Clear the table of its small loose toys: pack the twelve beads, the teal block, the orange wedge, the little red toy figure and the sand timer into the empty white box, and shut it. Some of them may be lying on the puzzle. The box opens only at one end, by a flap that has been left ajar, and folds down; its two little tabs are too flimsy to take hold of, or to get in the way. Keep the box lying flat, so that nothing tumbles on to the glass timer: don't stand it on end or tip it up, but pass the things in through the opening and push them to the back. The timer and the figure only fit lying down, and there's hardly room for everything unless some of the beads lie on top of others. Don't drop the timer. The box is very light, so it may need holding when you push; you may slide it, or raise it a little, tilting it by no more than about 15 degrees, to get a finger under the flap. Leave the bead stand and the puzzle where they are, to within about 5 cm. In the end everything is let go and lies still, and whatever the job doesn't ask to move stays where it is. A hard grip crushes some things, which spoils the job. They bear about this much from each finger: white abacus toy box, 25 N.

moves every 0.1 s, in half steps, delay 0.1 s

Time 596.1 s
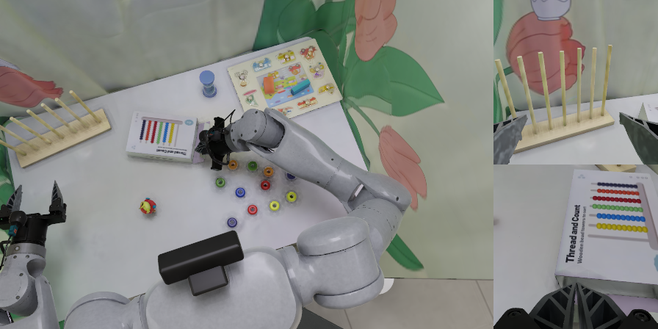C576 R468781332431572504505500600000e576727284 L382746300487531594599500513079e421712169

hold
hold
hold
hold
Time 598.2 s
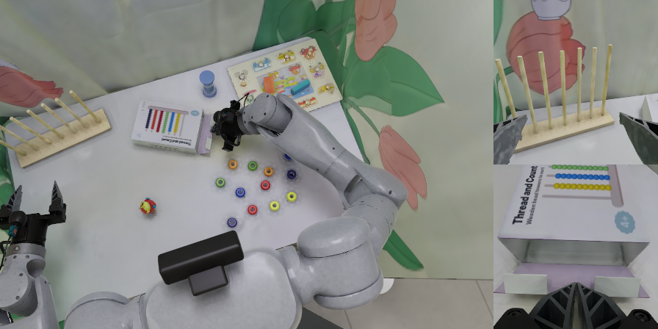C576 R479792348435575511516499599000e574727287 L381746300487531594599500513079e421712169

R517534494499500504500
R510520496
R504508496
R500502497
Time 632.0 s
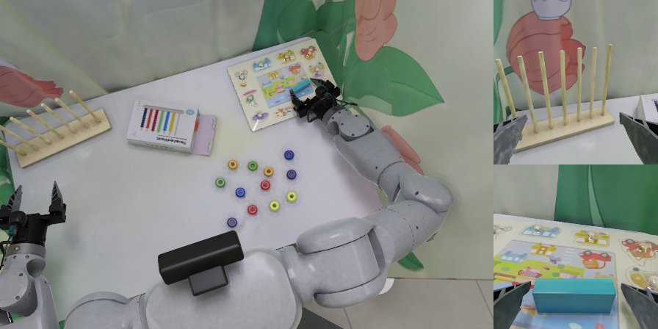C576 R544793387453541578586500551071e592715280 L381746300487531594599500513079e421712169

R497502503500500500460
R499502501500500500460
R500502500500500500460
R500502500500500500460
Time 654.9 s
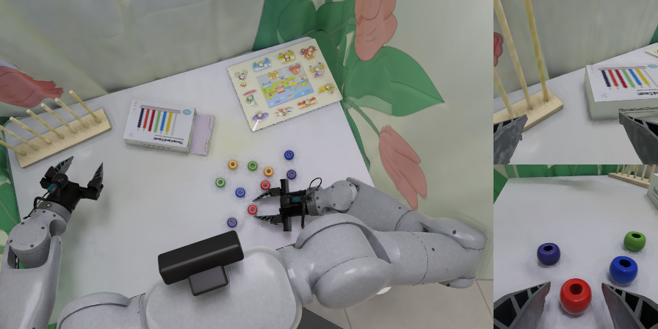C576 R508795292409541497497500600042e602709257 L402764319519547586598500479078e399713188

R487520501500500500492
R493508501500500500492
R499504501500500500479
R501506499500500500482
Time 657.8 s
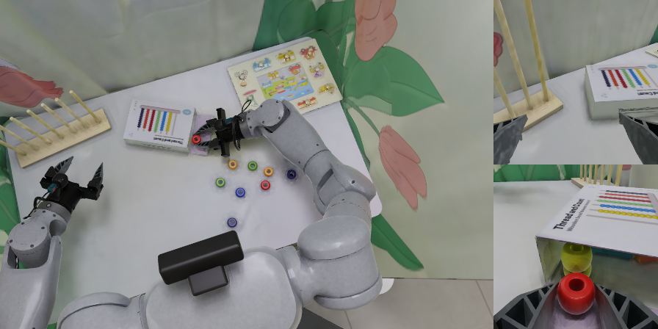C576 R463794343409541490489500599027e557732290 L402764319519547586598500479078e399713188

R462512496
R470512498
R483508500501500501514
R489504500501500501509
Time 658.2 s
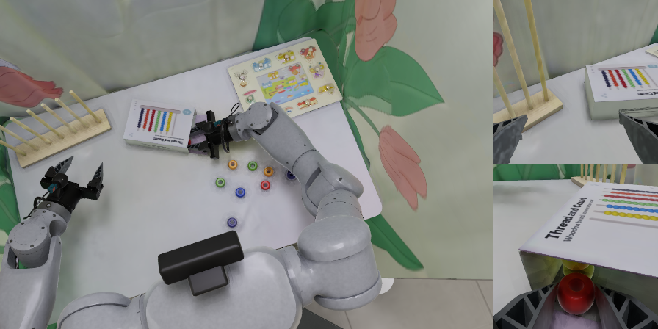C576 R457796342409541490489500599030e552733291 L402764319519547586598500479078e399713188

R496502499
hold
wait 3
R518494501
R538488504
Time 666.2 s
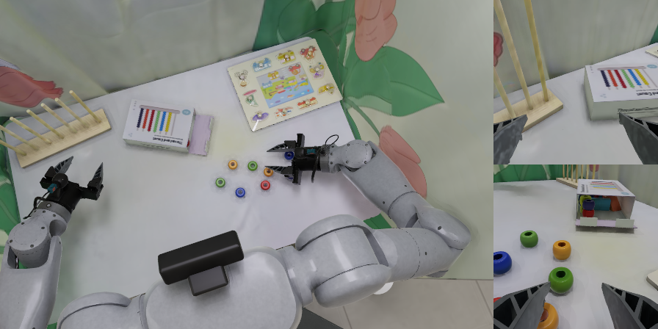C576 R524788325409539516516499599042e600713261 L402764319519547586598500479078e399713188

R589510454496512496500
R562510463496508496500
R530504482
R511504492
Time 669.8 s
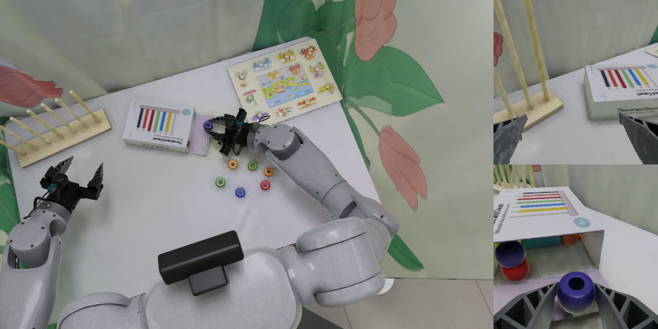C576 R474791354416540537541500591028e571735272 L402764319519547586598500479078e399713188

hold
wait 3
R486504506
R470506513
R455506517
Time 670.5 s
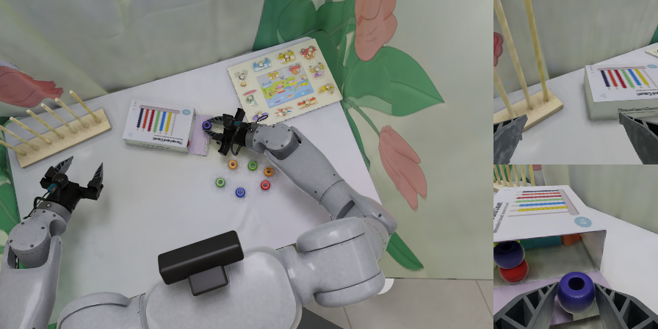C576 R472792355416541537540500592028e568736274 L402764319519547586598500479078e399713188

R450508521
R450510521
R453508521
R463508517
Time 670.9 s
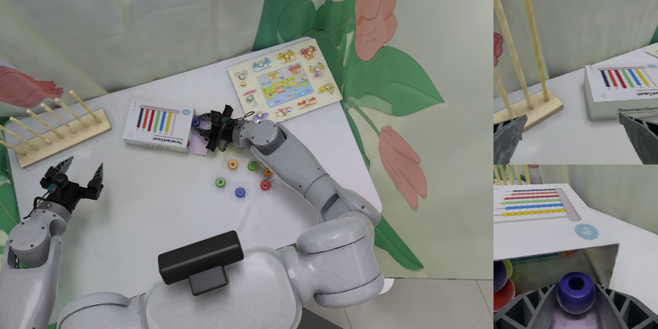C576 R463795359417541537540500591028e560738278 L402764319519547586598500479078e399713188

R472510511
R484508507500500500514
R492504503500500500508
hold
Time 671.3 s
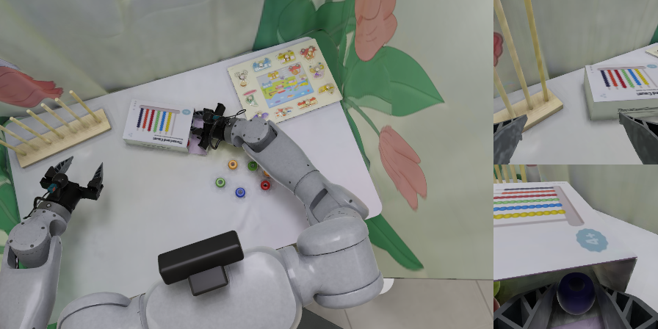C576 R459797360416541537540500592037e555738280 L402764319519547586598500479078e399713188

hold
hold
hold
R518494493
R534488486
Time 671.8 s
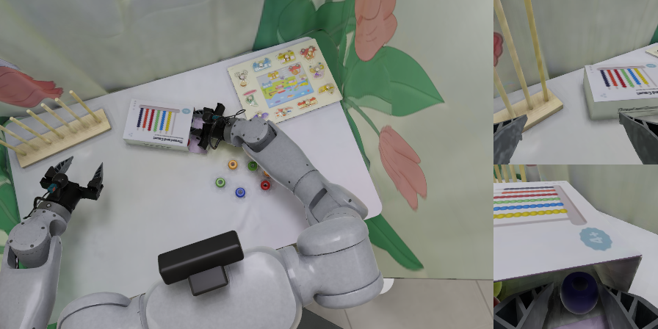C576 R459796360416540537540500592036e558738279 L402764319519547586598500479078e399713188

R562484475
R578478468
R601476459
R615476454
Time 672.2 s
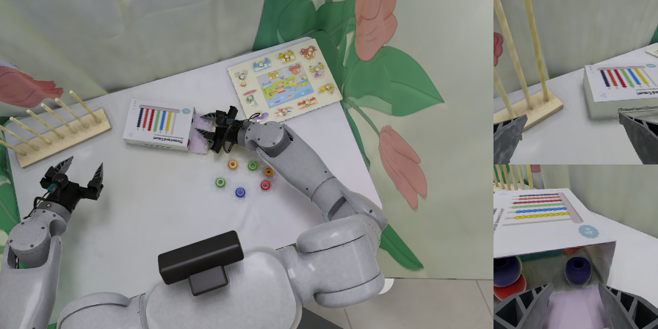C576 R473790354416539537540500591036e570735273 L402764319519547586598500479078e399713188

R627490452500498497507
R630504452500498497507
R633512455
R630510452497498497500
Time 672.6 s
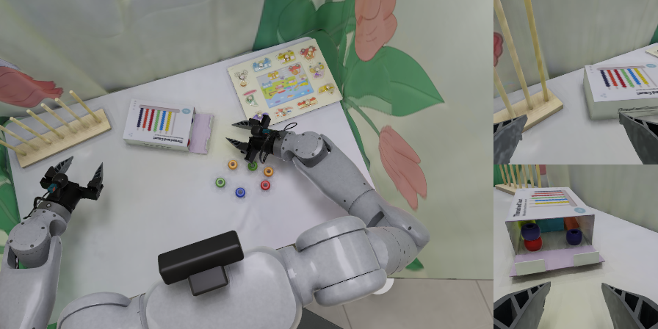C576 R498788346416539537540499592041e587726264 L402764319519547586598500479078e399713188

R630510452
R630510455
R626512457497498494500
R622512458497498494500
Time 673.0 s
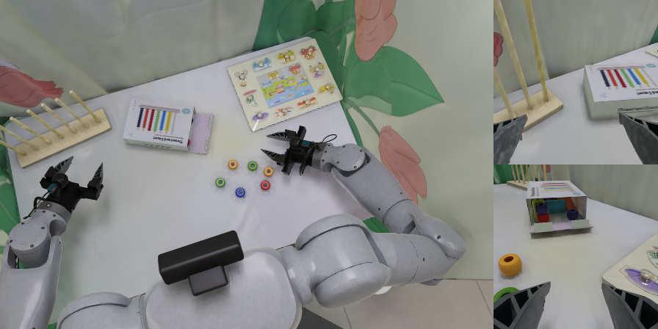C576 R522788337415539535538500592041e598716258 L402764319519547586598500479078e399713188

R592510468e521470479
R564510476e510484482
R530504487
R511504494
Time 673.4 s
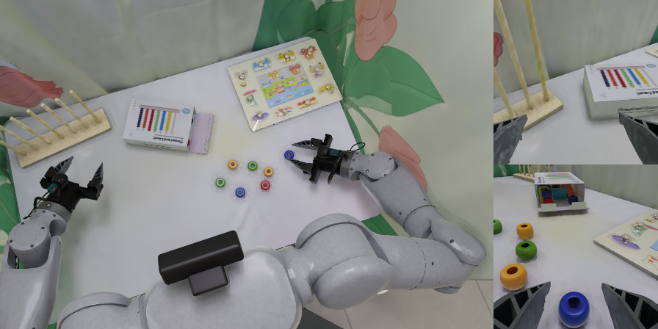C576 R536790332416541535538500592041e602711255 L402764319519547586598500479078e399713188

hold
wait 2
R497516503
R491530506
R484534507
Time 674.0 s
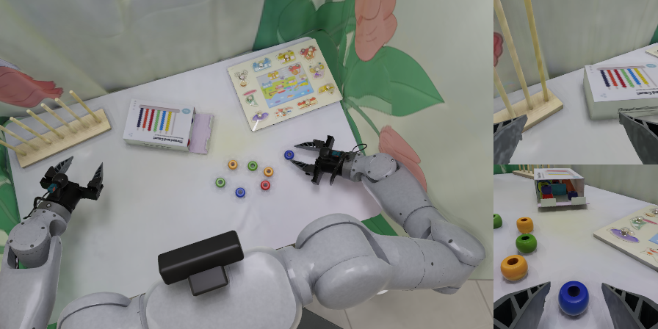C576 R536793332416541535538500593041e601712255 L402764319519547586598500479078e399713188

R483530508
R489520506501500501492
R493508504501500501492
R496504501500500500479
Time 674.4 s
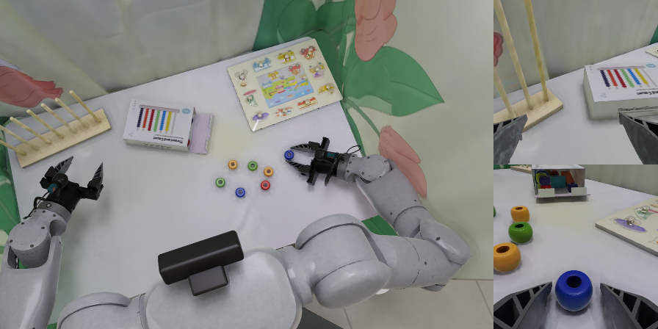C576 R534797333416541535538500592035e598717256 L402764319519547586598500479078e399713188

R496504501500500500482
R496484501500500500490
R496464499500500500490
R460460511501498504490
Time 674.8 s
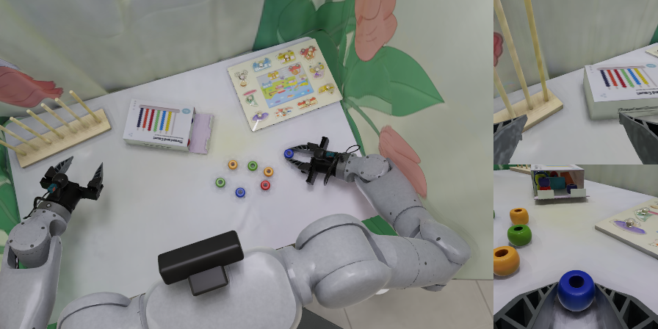C576 R534794334416540535539500592028e598717256 L402764319519547586598500479078e399713188

R426470522
R394478535504500507490
R381486542506500511490
R374490543504500513490
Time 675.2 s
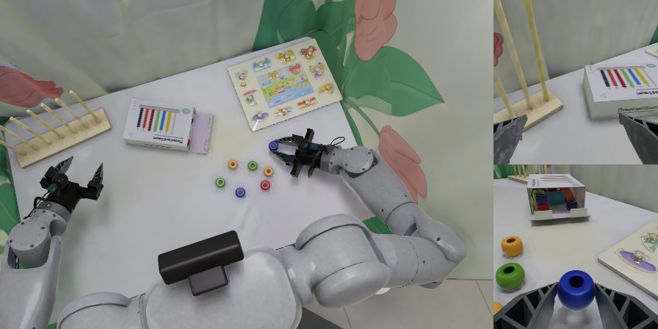C576 R516791339414537535538500593028e594721259 L402764319519547586598500479078e399713188

R375490548506500511490
R375488545506500511490
R375490545504500510490
R382490543504500510490
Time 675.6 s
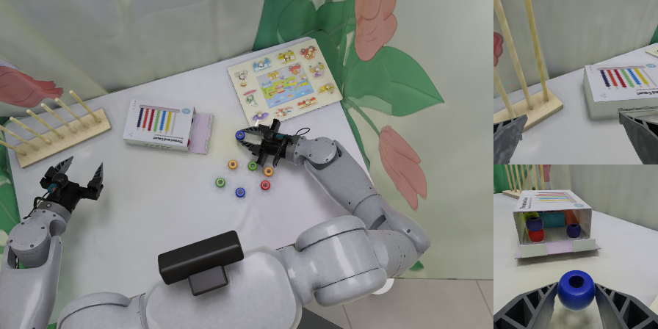C576 R492790348412531536538500592028e581731265 L402764319519547586598500479078e399713188

R387488542504500510490
R415490531501500507490
R439492521503500506490
R470498513
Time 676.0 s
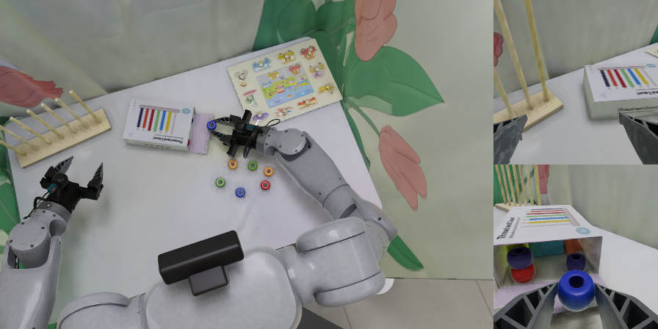C576 R476789354411526537538500592028e570737271 L402764319519547586598500479078e399713188

R486498503
R496498501
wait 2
R476500510
R456502518
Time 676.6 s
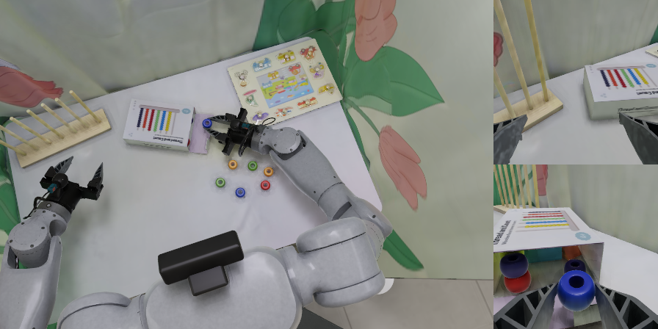C576 R473790355411526537539499592028e565737273 L402764319519547586598500479078e399713188

R439498524
R435500525
R443502522
R453504518
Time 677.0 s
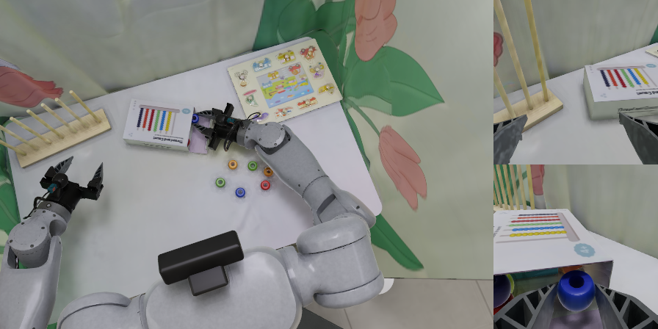C576 R462790360411526537538499592028e558738277 L402764319519547586598500479078e399713188

R475502511499500501514
R487500504499500501508
R496500501
R496498501
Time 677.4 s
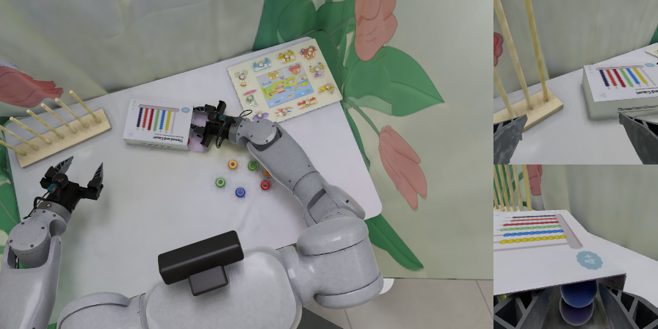C576 R459791361411526537539500592036e554739279 L402764319519547586598500479078e399713188

hold
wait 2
R514498492
R531498486
R558500476499502496500
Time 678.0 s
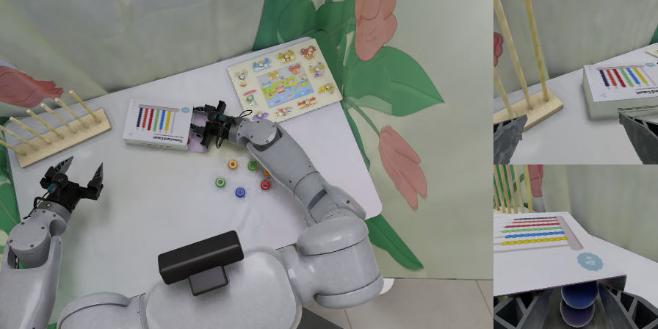C576 R461790360411525537538500592036e557738277 L402764319519547586598500479078e399713188

R574498469497502492500
R591496452492498480500
R601494442487494470500
R592494420493486476507
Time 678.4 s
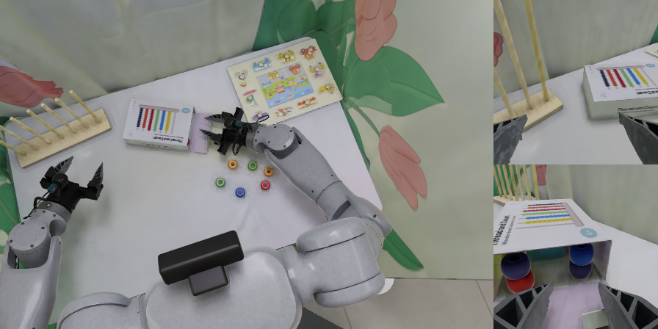C576 R474789353414536535538501593036e570736271 L402764319519547586598500479078e399713188

R579500401499480484507
R570510397496478487500
R565508404496480490500
R548506429499486493500
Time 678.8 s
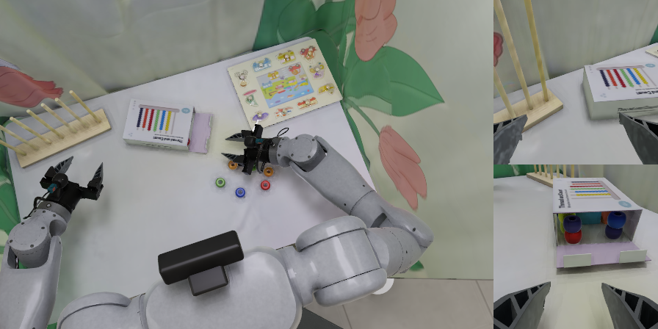C576 R489789335414546523525500597041e586727264 L402764319519547586598500479078e399713188

R534508449499490493500
R517502475499494496500
R507500493
hold
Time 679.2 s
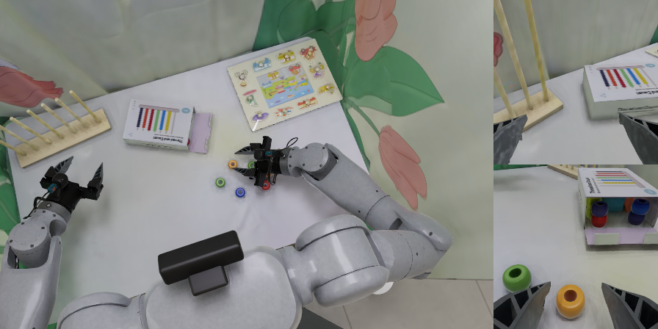C576 R495790326414549517519500598041e592722262 L402764319519547586598500479078e399713188

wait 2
R496516496
R490532496
R486536497
R484532501
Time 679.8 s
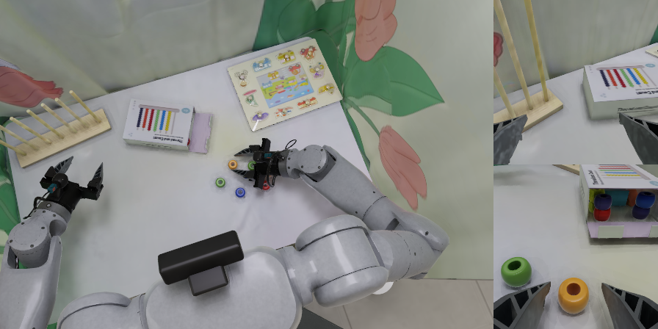C576 R494795326415549517519500598041e590724262 L402764319519547586598500479078e399713188

R489520503500500503493
R493510501500500503493
R497504500500500500478
R499504499500500500482
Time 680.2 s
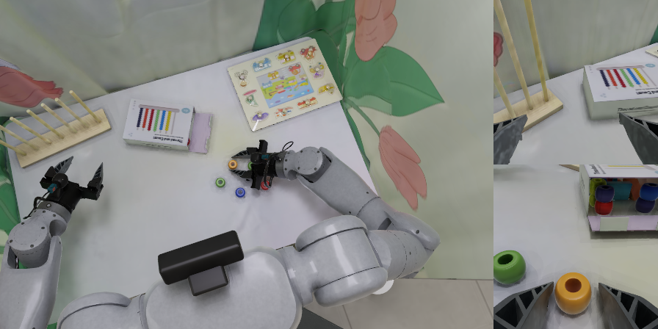C576 R492797326414548517519500598027e588726262 L402764319519547586598500479078e399713188

R499484499500500500491
R499464499500500500492
R486450525500504500492
R473448547501508499490
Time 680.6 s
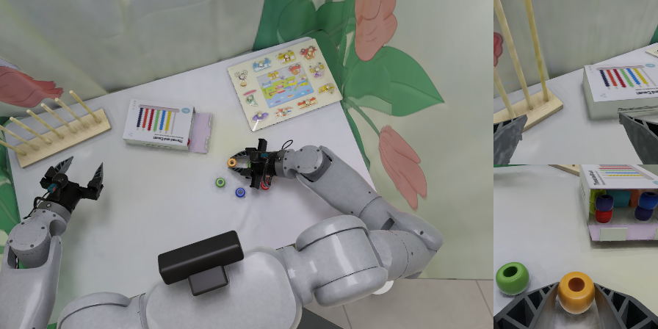C576 R491792327415549517520501598027e588726263 L402764319519547586598500479078e399713188

R450464580504514501490
R435484599503516503490
R430502600500516503490
R433506597501516501490
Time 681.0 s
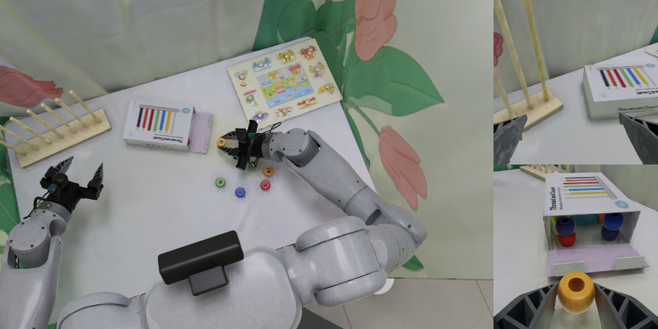C576 R481789345417549527531500595026e580731269 L402764319519547586598500479078e399713188

R452510571501512501490
R465508547501508504490
R483508523
R491502506
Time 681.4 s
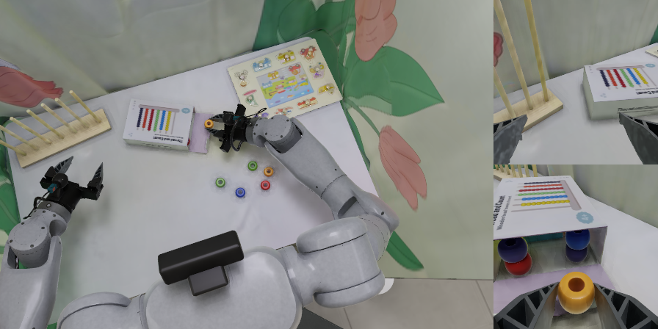C576 R474791355419548532537500593026e570735275 L402764319519547586598500479078e399713188

hold
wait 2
R484504504
R469508508
R455508514500502500490
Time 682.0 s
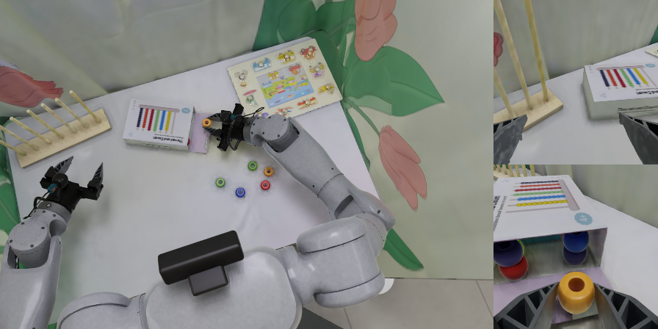C576 R471792356419548533537500593026e567736276 L402764319519547586598500479078e399713188

R449508517
R449510517
R453510518
R463510514
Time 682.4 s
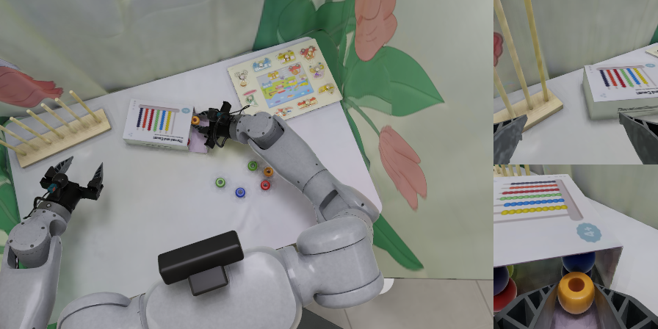C576 R462795360419549533538500592026e559737280 L402764319519547586598500479078e399713188

R473512510
R486510506500500500514
R492504503500500500510
R496500501500500500505
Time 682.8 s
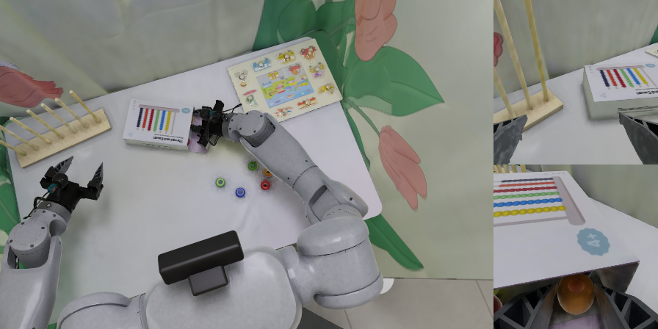C576 R459797361419548533538500593036e555737282 L402764319519547586598500479078e399713188

hold
hold
hold
R518494493
R537490486
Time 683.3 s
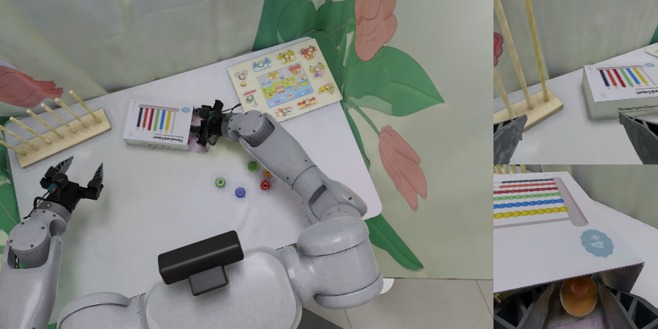C576 R459796360419548533538500593036e557737281 L402764319519547586598500479078e399713188

R567484476
R584478468
R603476454500488500500
R615476440500474500500
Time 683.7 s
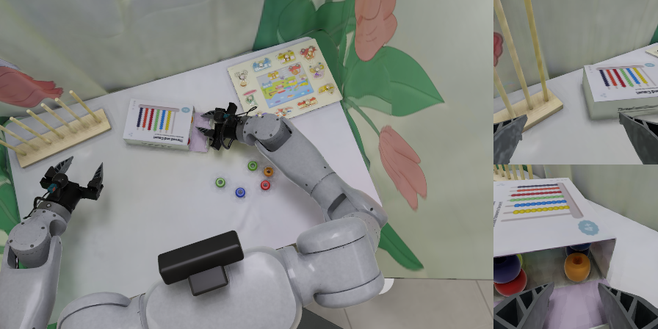C576 R473790353417547530534501594036e569734276 L402764319519547586598500479078e399713188

R620490437501458499507
R612502434503446500507
R610510438501444501500
R606506442500442503500
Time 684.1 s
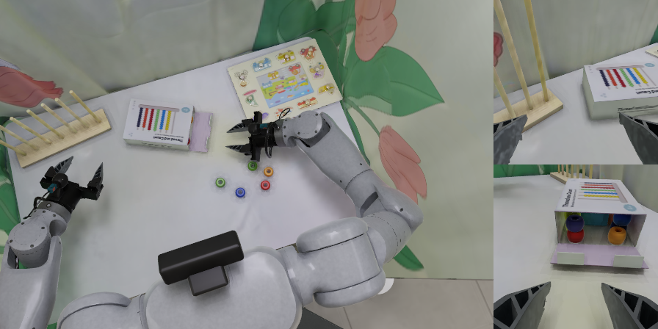C576 R492789340410545502502500600041e581727277 L402764319519547586598500479078e399713188

R599506447499444501500
R592502454500448503500
R571500463500460503500
R550502476499472501500
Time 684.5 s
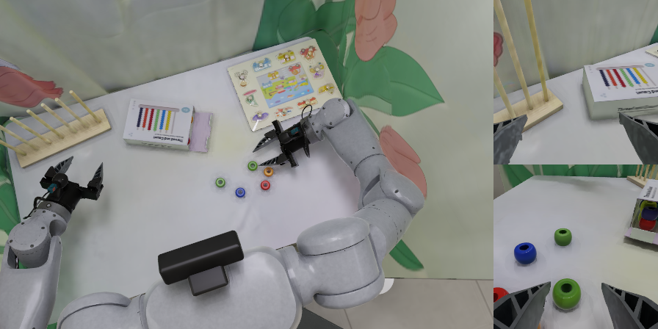C576 R514790326417542462459500591041e581723286 L402764319519547586598500479078e399713188

R533500479499478501500e504466541
R534502486501482499500
R533500490501486499500
R528500492500488497500
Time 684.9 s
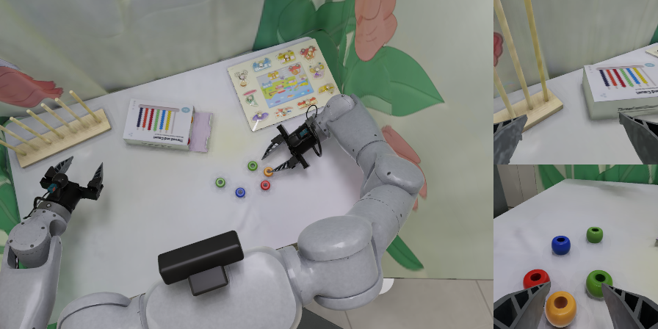C576 R519789321422539451447500585041e580718293 L402764319519547586598500479078e399713188

R517502497500492497500
R507500501
hold
hold
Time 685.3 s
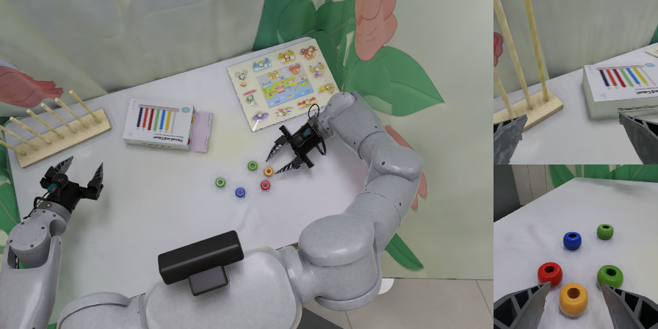C576 R521790321424540449444500583041e580715296 L402764319519547586598500479078e399713188

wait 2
R494514494
R487530490
R486538486
R486538486
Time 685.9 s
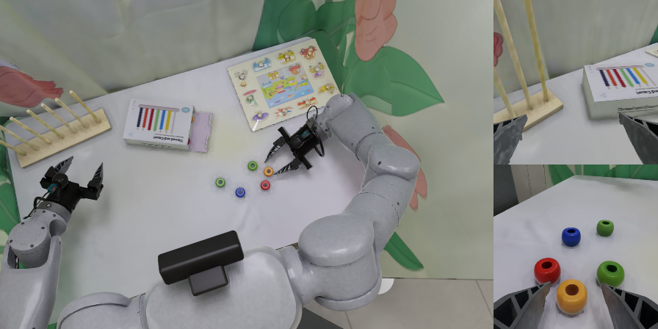C576 R520793320424541449444500583041e578716296 L402764319519547586598500479078e399713188

R492524491500502500493
R494512494500500500493e496496507
R501506496499500499479e499492510
R503504500500500497482
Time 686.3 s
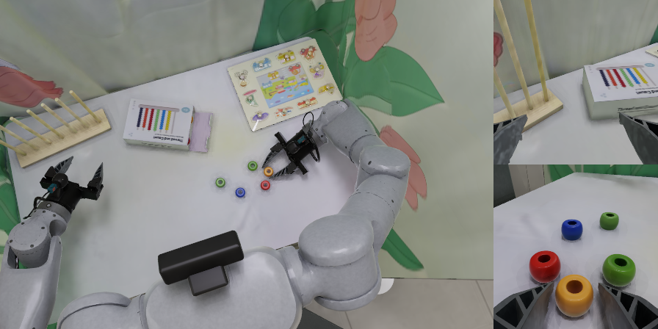C576 R518797319424540449444500583028e576717297 L402764319519547586598500479078e399713188

R501484501500500500490
R501464499500500500491
R483450517500512500491
R466444534500524503490
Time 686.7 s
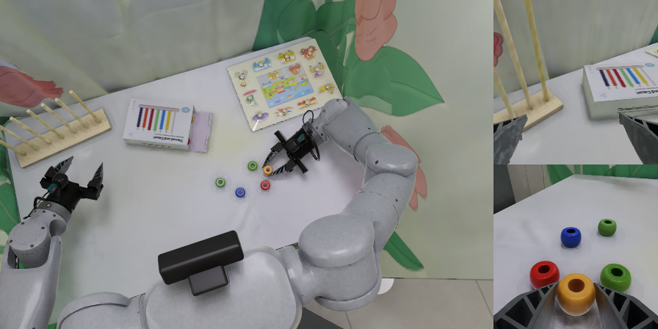C576 R516792320422540452448501586028e580714297 L402764319519547586598500479078e399713188

R439464552499538507490
R421486565497550508490
R414498561496552510490
R412498559496552510490
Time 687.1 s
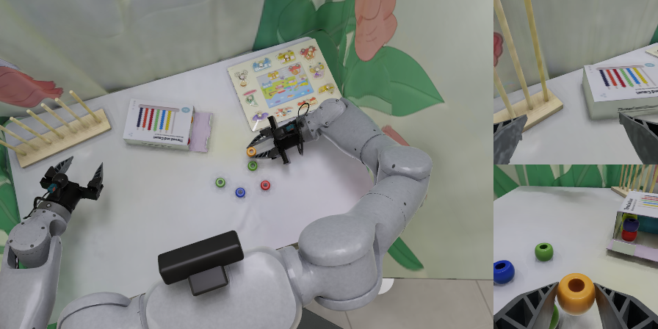C576 R501787335408536482481499598028e584713294 L402764319519547586598500479078e399713188

R411500561499552510490
R409500559499550510490
R412508553499546510490
R415512551500544511490
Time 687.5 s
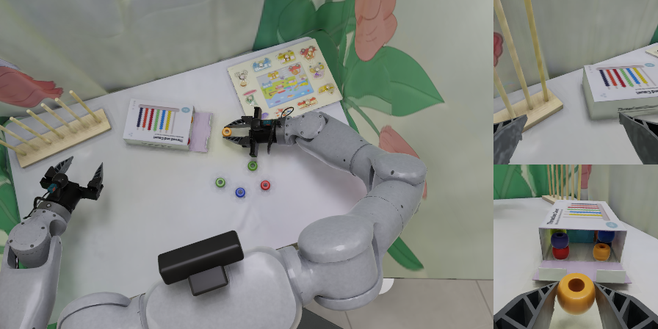C576 R484787350407530520520499598028e581717292 L402764319519547586598500479078e399713188

R435512531500532508490
R453510515500520506490
R477506508499510501490
R492502500
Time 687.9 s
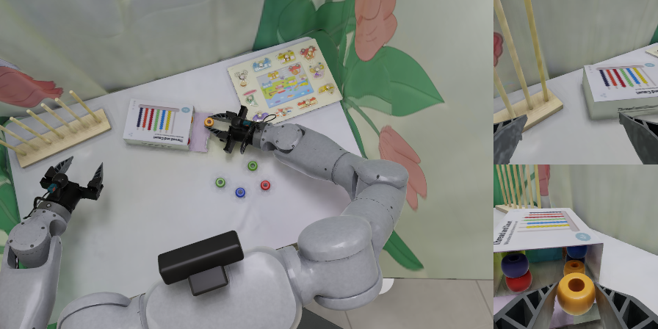C576 R474789355410526535537500593028e576723291 L402764319519547586598500479078e399713188

Re500508492
Re500508492
hold
R499504496
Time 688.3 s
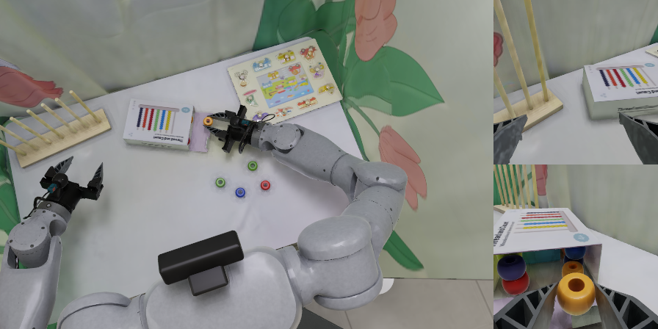C576 R474789356410526536537500593028e575724290 L402764319519547586598500479078e399713188

hold
hold
hold
hold
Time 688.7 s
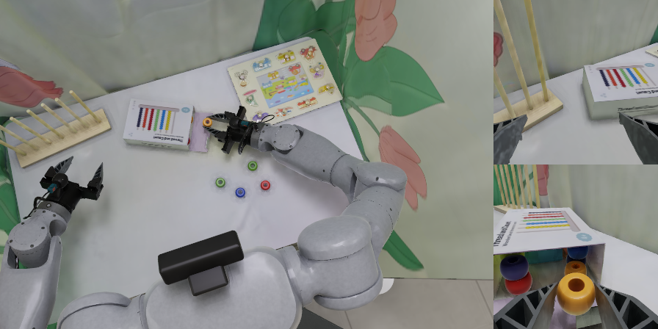C576 R474789356410526536537500593028e575724290 L402764319519547586598500479078e399713188

hold
hold
R480500508
R459502515
R441498522
